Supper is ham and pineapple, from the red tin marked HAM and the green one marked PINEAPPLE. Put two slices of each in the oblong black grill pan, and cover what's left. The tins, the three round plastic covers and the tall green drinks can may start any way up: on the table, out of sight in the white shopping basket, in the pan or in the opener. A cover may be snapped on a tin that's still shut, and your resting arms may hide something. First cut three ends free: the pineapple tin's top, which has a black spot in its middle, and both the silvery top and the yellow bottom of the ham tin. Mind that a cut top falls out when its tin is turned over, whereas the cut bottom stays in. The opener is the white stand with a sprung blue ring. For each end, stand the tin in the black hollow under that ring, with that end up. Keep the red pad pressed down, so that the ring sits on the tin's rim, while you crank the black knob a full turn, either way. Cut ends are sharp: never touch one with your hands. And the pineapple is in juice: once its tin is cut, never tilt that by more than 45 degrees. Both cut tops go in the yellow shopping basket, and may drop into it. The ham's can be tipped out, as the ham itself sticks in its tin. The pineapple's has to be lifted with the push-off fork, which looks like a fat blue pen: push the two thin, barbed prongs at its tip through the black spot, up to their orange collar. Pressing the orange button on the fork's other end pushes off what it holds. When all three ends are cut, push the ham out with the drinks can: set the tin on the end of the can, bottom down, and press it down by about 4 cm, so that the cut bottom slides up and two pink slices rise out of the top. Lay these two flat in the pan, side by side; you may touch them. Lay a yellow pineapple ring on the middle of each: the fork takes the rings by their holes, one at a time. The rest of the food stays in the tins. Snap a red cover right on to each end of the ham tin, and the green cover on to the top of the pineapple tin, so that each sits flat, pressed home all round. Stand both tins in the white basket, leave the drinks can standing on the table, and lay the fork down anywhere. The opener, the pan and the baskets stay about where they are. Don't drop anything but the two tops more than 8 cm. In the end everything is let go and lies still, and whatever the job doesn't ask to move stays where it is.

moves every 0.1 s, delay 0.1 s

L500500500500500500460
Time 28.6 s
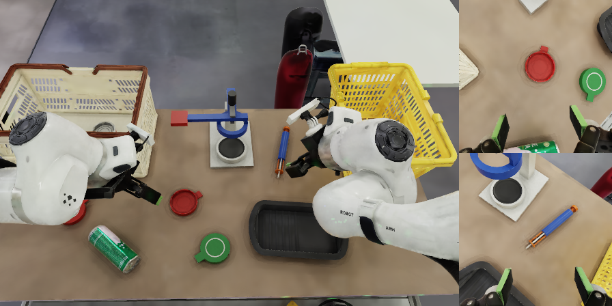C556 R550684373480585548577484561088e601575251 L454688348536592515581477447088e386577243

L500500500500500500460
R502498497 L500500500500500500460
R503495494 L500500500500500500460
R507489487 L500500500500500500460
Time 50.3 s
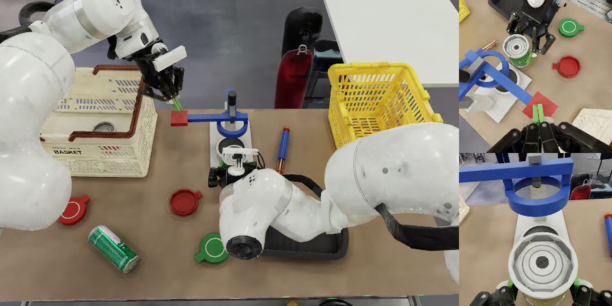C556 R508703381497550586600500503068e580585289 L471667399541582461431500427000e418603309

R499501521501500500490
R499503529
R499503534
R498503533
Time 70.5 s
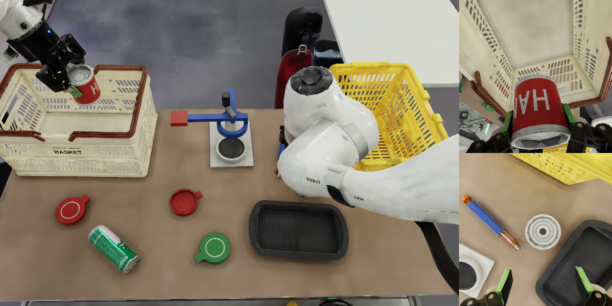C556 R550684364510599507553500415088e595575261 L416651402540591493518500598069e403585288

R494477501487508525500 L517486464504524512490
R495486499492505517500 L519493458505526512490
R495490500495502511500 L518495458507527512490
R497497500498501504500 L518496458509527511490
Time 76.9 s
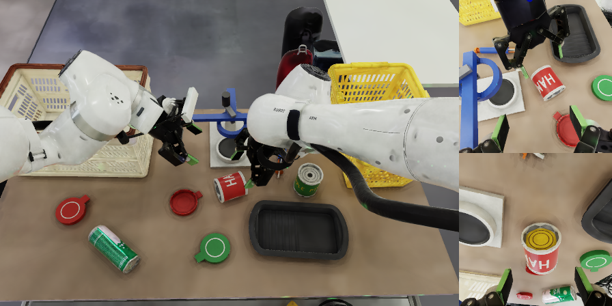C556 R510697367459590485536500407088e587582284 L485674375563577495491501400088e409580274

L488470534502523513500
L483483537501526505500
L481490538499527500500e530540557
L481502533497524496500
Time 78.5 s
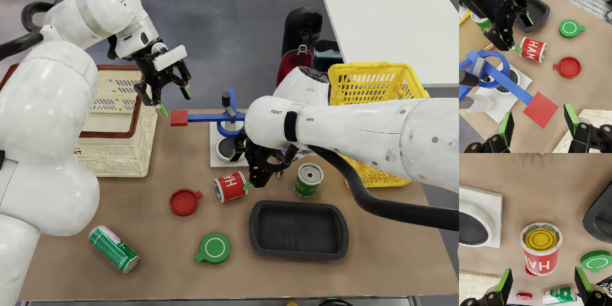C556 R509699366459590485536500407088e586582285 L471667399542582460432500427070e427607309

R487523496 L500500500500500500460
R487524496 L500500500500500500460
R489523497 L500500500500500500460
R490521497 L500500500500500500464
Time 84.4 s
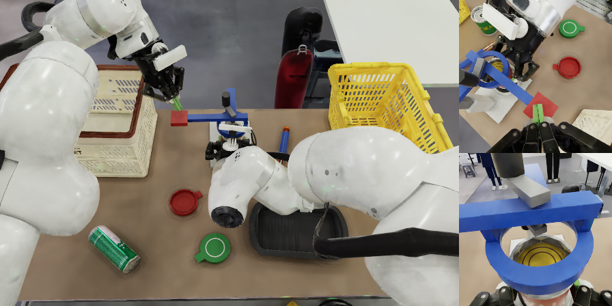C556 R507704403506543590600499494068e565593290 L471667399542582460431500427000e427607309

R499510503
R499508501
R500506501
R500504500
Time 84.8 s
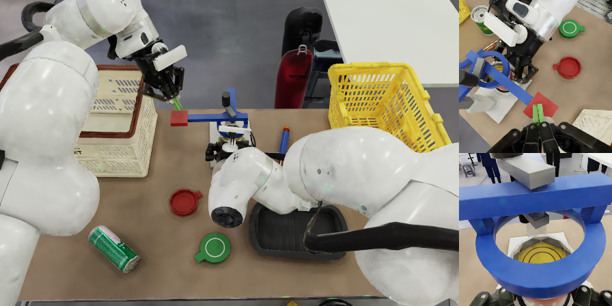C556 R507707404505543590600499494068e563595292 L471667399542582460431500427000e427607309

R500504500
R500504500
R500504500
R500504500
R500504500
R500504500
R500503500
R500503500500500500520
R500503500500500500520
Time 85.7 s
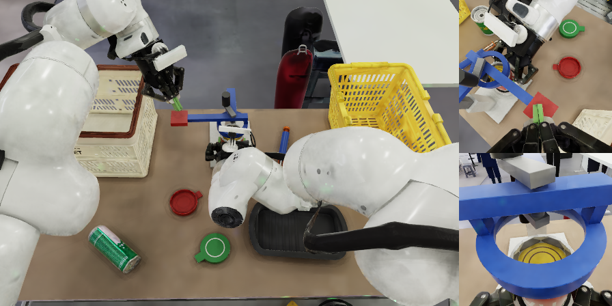C556 R507707404505543590600500494068e563595292 L471667399542582460431500427000e427607309

R500503499500500500520
R500501500500500500513
R499498495
R499498489
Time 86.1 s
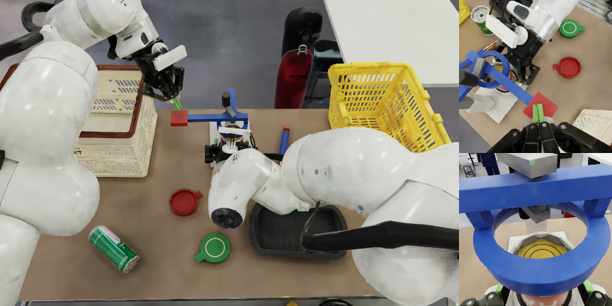C556 R507708404505543590600500494088e563595292 L471667399542582460431500427000e427607309

R499497476 L500504500
R499496467 L500508500
R499490466 L500518500
R499485471 L500525500
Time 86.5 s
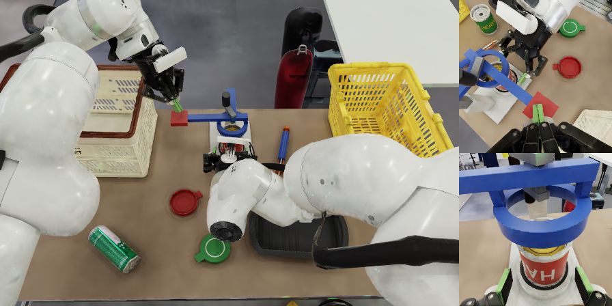C556 R506707394505543590600500495088e565592288 L471669399542582460432500427000e427607309

R501475482 L500529500
R502469489 L500528500
R502463494 L500524500
R502463495 L500521500
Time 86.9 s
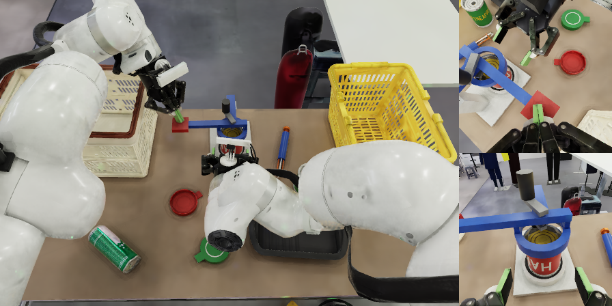C556 R505695388505542591600500495088e570586281 L471680399542582460432500427000e429608308

R502465497 L500513500
R501467500 L500509500
R500478510 L500509500
R498487520498500500500 L500509500
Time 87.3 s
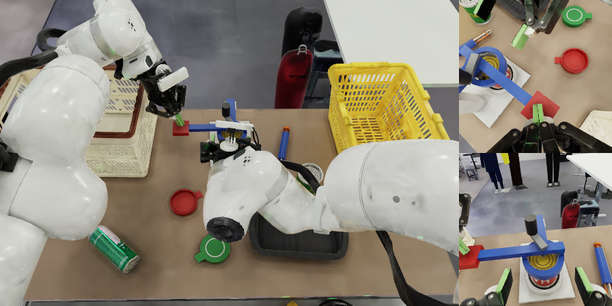C556 R505681388505542591600500494088e577582277 L471682399542582460432500427000e430609309

R497498532 L500509500
R495502538 L500509500
R494503536 L500509500
R494502533 L500509500
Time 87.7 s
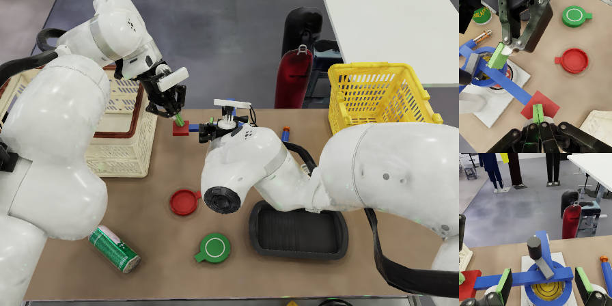C556 R504679401506544590600499494088e575584281 L471682399542582460432500427000e430609309

R496500523 L500509500
R498501515 L500509500
R498501504 L500509500
L500509500
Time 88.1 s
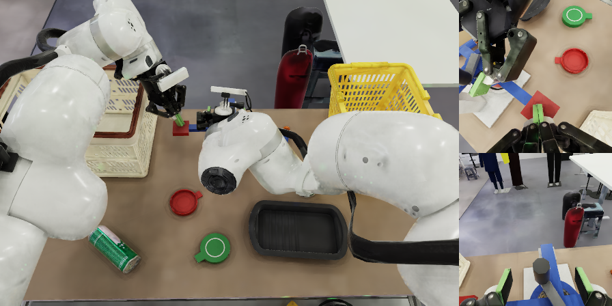C556 R502679410505543590600500494088e571588287 L471682399542582460432500427000e430609309

L500509500
L500509500
L500509500
L500509500
L500509500
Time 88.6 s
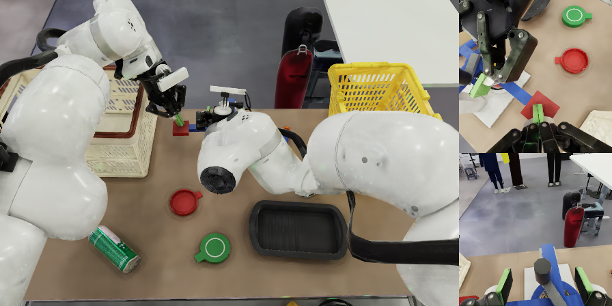C556 R502679410505544590600500494088e571588287 L471682399542582460432500427000e430609309

L500509500
R500500500500500500460 L500509500
R500500500500500500460 L500509500
R500500500500500500460 L500509500
R500500500500500500460 L500509500
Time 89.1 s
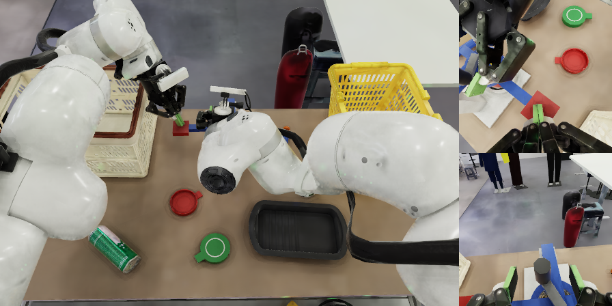C556 R502679410505544590600499494070e571588287 L471682399542582460432500427000e430609309

R500500500500500500460 L500509500
R500500500500500500460 L500509500
R504500502500500500460 L500509500
R508500503500500500465 L500509500
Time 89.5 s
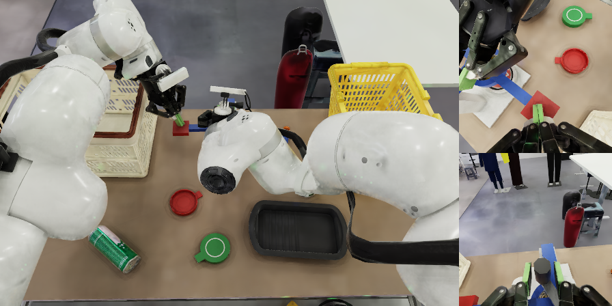C556 R502679410505544590600499494030e571588287 L471682399542582460432500427000e430609309

R516500503500500500475 L500509500
R521500501500500500477 L500509500
R524500494500500500477 L500509500
R524500489501499500477 L500509500
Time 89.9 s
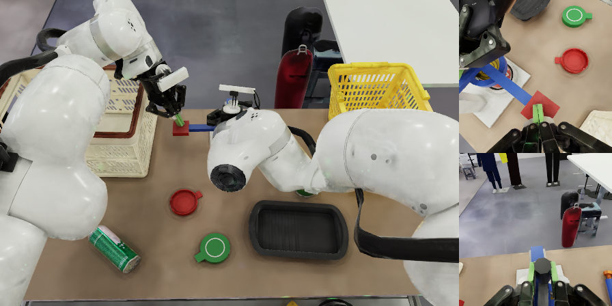C556 R508679411506544590600499494023e574586285 L471682399542582460432500427000e430609309

R520500481 L500509500
R516500476 L500509500
R507500473 L500509500
R500500473 L500509500
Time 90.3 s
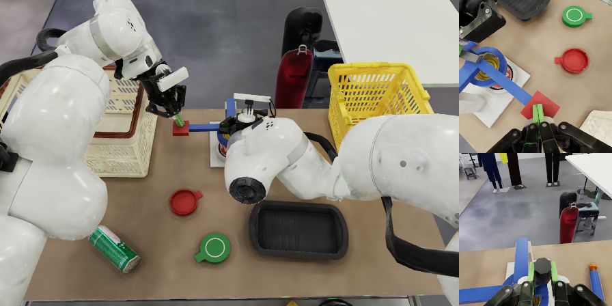C556 R516679403505543590600499495023e579582281 L471682399542582460432500427000e430609309

R491500475 L500509500
R485500477 L500509500
R479500485 L500509500
R476500491 L500509500
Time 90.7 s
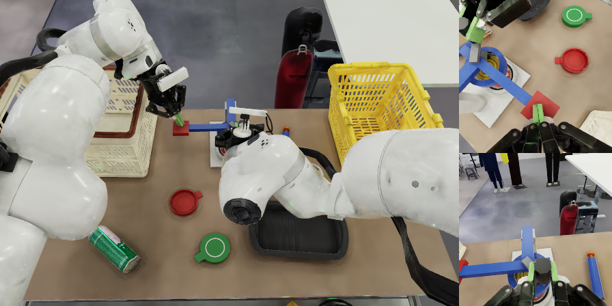C556 R511679394505543590600499495023e580581277 L471682399542581460432500427000e430609309

R476500500 L500509500
R473500506 L500509500
R477500515 L500509500
R481500520 L500509500
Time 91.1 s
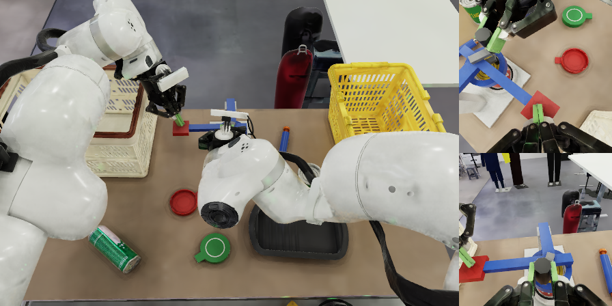C556 R501679394505543590600499495023e575583279 L471682399542581460432500427000e430609309

R489500525 L500509500
R495500528 L500509500
R505500528 L500509500
R511500526 L500509500
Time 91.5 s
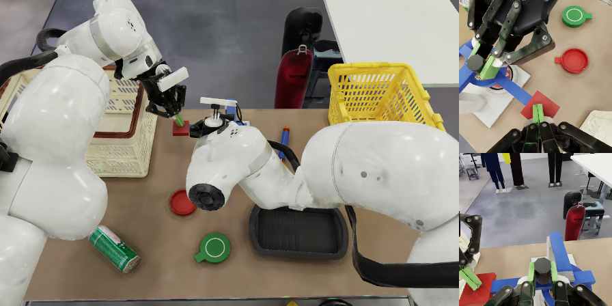C556 R497679403505543590600499495023e571587284 L471682399542581460432500427000e430609309

R518500519 L500509500
R523500514 L500509500
R518500506 L500509500
R513500502 L500509500
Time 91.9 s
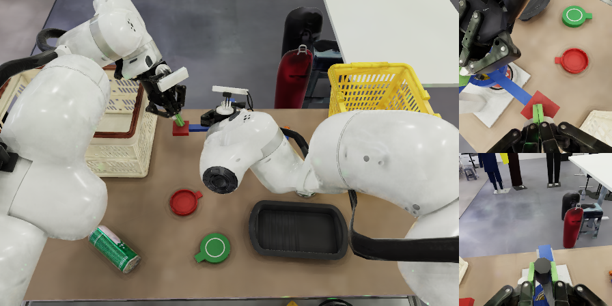C556 R504679411505543590600499494023e572588287 L471682399542581460432500427000e430609309

R506500500 L500509500
R503500500 L500509500
L500509500
L500509500
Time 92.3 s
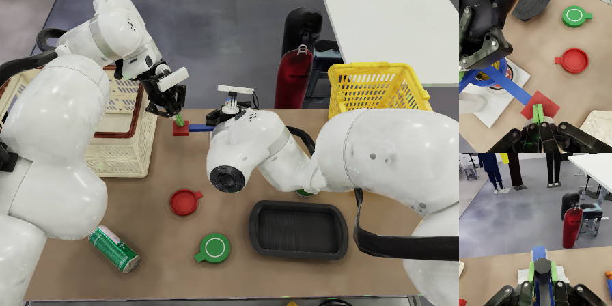C556 R506679411505543590600499495023e573587286 L471682399542581460432500427000e430609309

L499509500
L500509500
L500509500
L500509500
L500509500
R500500500500500500540 L500509500
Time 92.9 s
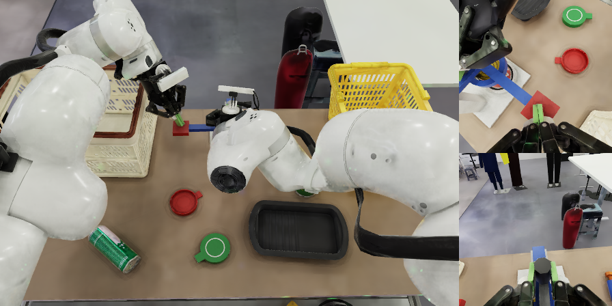C556 R507679411505543590600499495023e573587286 L471682399542581460432500427000e430609309

R500500500500500500540 L500509500
R500500496500500500540 L500509500
R498499492500500500540 L500509500
R497498482500500500540 L500509500
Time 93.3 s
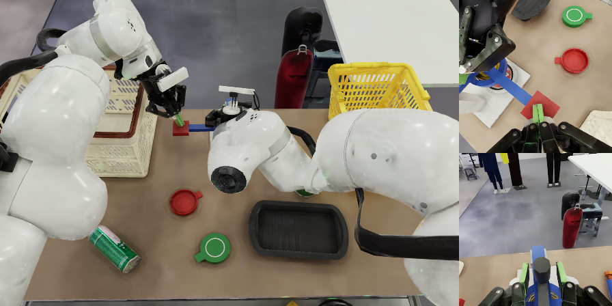C556 R507679410505543590600499495047e574586286 L471682399542581460432500427000e430609309

R497497475500501500536 L500509500
R497498466500501500527 L500509500
R497497462500501500517 L500509500
R498500463500501500508 L500509500
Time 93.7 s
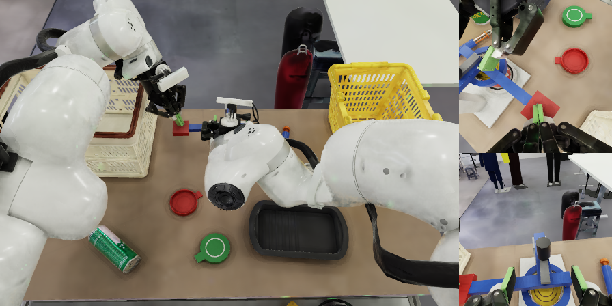C556 R505679399505544590600500495084e576584281 L471682399542581460432500427000e430609309

R498502465 L500509500
R498517475500504500500 L500504500
R497528482500506500500 L500499500
R496544495500508499500 L500486500
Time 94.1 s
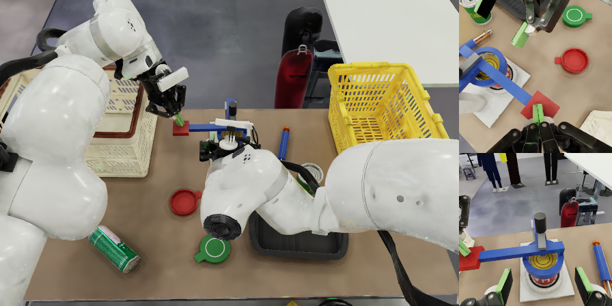C556 R505683387508544590600500491088e576582277 L471682399542581460432500427000e430609308

R495551504500510500500 L500473500
R498545515500509500500 L499466500
R498534519500506500500 L498470500
R503517525500503500500 L498481500
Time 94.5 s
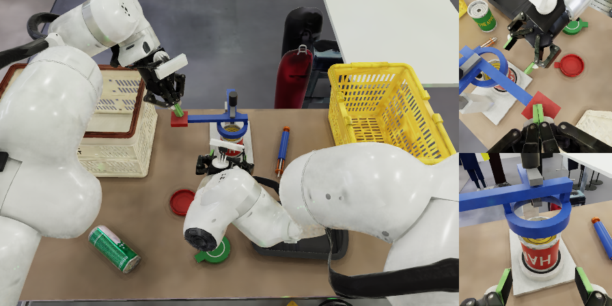C556 R505702389519544588598500479088e564591286 L471671399542582461432500427000e428607308

R506509529 L499487500
R505504528 L500495500
R505503524
R502502515
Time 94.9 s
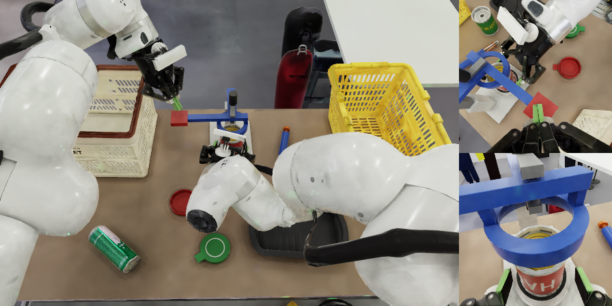C556 R507706400520544587597500477088e562595291 L471667399542582461432500427000e427607308

R500501509
R499500503
R499500501
R498500501
